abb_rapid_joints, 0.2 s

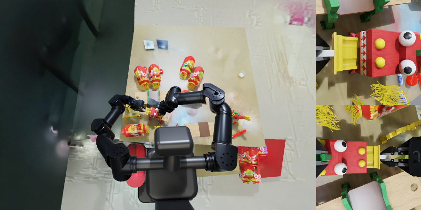R joints -83 -17 107 -96 -101 54 -21, 366 37 173, 9 25 -97, 93 -36 0, 10. L joints -39 37 -62 -59 -1 -16 -69, 421 180 68, -20 -54 -82, -93 36 0, 10. Camera 32 51 1326, 32 0 -95, -3 -100 -1
T_ROB_R: MoveAbsJ [-83.4,-16.6,106.9,-95.6,-100.8,54.1,-20.6], vmax, fine, tool0;
T_ROB_R: g_MoveTo 10.2;
T_ROB_L: MoveAbsJ [-38.6,36.9,-61.6,-58.9,-0.8,-15.8,-69.3], vmax, fine, tool0;
T_ROB_L: g_MoveTo 10.2;

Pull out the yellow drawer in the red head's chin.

T_ROB_R: g_MoveTo 0.0;
T_ROB_L: MoveAbsJ [-40.1,36.2,-61.4,-53.4,-0.6,-19.9,-70.5], vmax, fine, tool0;
T_ROB_L: g_MoveTo 0.0;
